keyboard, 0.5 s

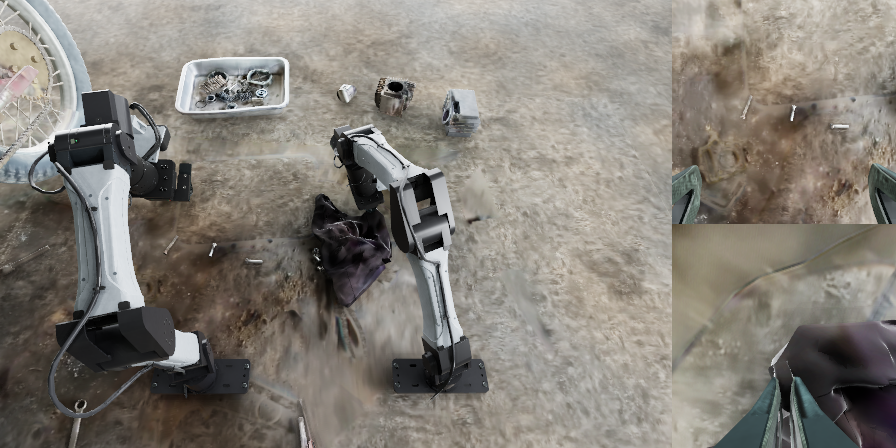R 110 858 612, 26 96 4, 24 -3 -97, 9. L -314 612 471, -2 90 44, 100 1 1, 98. Camera 923, 2 84 54, 100 -2 0

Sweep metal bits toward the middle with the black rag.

R> a53 w33 q19 x9
